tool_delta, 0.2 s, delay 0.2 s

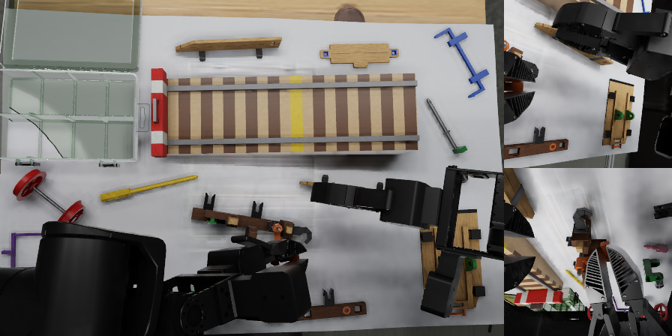R 160 614 5, -76 64 13, -63 -77 10, 21. L 120 620 -85, 70 70 13, 18 0 -98, 10. Camera 699, 9 99 7, 100 -9 0

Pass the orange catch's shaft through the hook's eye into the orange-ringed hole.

R500500500500500500501 L497500503500500500490
